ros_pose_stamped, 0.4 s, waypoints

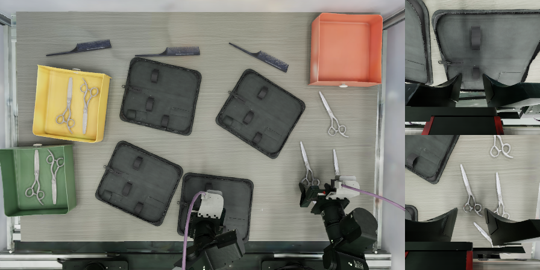R 274 -358 47, 69 0 -72, -1 -100 -1, 68. L 174 -25 27, 37 -3 -93, -11 -99 -1, 55. Camera 450 -5 844, -3 -2 -100, 1 -100 2
right_pose: {position: {x: 0.2737, y: -0.3578, z: 0.0472}, orientation: {x: -0.927, y: 0.006, z: -0.374, w: 0.002}}
right_gripper: {position: 0.0684}
left_pose: {position: {x: 0.1741, y: -0.0247, z: 0.0270}, orientation: {x: 0.981, y: -0.055, z: 0.187, w: 0.006}}
left_gripper: {position: 0.0549}

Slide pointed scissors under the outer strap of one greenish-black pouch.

right_pose: {position: {x: 0.2735, y: -0.3586, z: 0.0482}, orientation: {x: -0.927, y: 0.005, z: -0.375, w: 0.000}}
right_gripper: {position: 0.0693}
left_pose: {position: {x: 0.1819, y: -0.0263, z: 0.0248}, orientation: {x: 0.976, y: -0.055, z: 0.213, w: 0.006}}
left_gripper: {position: 0.0560}
